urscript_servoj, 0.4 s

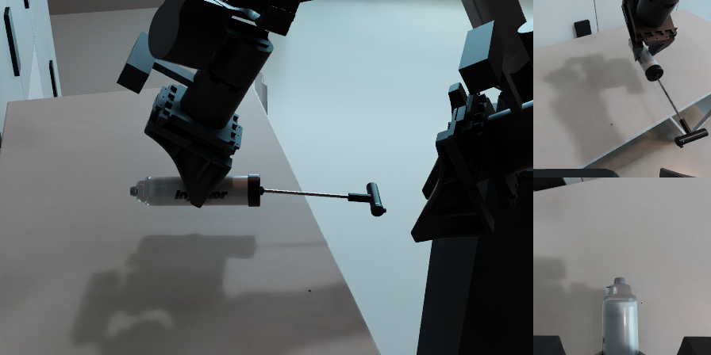R joints 18 123 100 -41 15 29, 469 -119 56, 49 -11 -87, -24 -97 -1, 31. L joints -40 64 33 -1 -10 -6, 265 53 112, 75 -42 -51, -49 -87 0, 74. Camera 556 639 542, -18 -83 -52, -98 21 0
servoj([0.3158, 2.1426, 1.7438, -0.7099, 0.2589, 0.5000]) # right
rq_move(148) # right
servoj([-0.7063, 1.1143, 0.5827, -0.0153, -0.1667, -0.1049]) # left
rq_move(0) # left

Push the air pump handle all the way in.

servoj([0.2740, 2.2193, 1.8778, -0.8559, 0.3461, 0.7024]) # right
rq_move(255) # right
servoj([-0.7657, 1.3004, 0.5278, 0.2712, -0.1663, -0.0957]) # left
